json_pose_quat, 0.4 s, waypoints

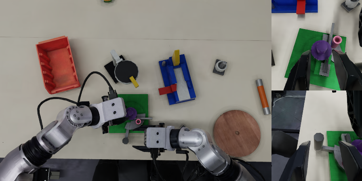R 175 32 98, 0 88 -48, 100 0 1, 40. L 247 67 95, 17 -71 -68, -97 -23 0, 29. Camera 146 33 851, 21 0 -98, 2 -100 0
{"right": {"position": [0.175, 0.032, 0.098], "rotation": [0.359, -0.606, -0.610, -0.363], "gripper": 0.040}, "left": {"position": [0.247, 0.067, 0.095], "rotation": [0.247, 0.720, -0.568, 0.313], "gripper": 0.029}}

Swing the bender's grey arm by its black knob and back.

{"right": {"position": [0.169, 0.039, 0.081], "rotation": [0.359, -0.611, -0.609, -0.357]}, "left": {"position": [0.245, 0.067, 0.097], "rotation": [0.250, 0.722, -0.564, 0.313], "gripper": 0.030}}
